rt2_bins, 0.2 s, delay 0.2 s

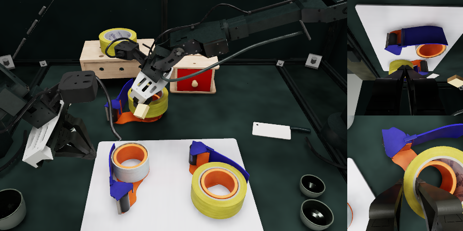R 91 77 73, 22 46 -86, 90 -44 0, 17. L -152 150 141, 4 -59 -81, 100 4 2, 0. Camera -502 23 510, 77 -5 -63, -5 -100 2

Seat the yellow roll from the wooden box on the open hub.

0 128 128 128 128 128 128 255 128 128 128 128 128 128 255
